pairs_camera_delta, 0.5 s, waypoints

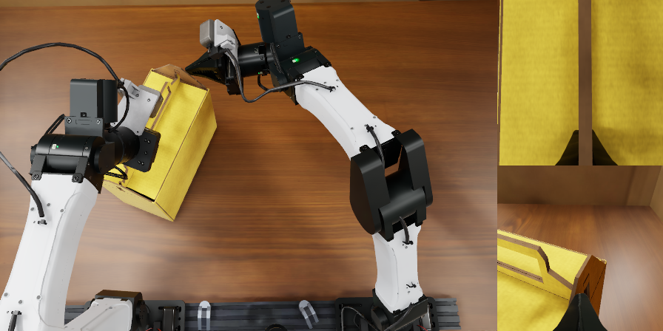R -105 -178 784, -97 10 24, -2 -95 32, 0. L -188 -48 764, 17 -16 97, 93 36 -10, 6. Camera 917, 0 -31 -95

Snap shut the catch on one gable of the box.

R: position x=+1 y=-1 z=-1 rotation rx=+0.6 ry=+0.6 rz=+0.8 | L: position x=+0 y=+1 z=+1 rotation rx=+0.4 ry=+0.1 rz=-0.2 grip=-6
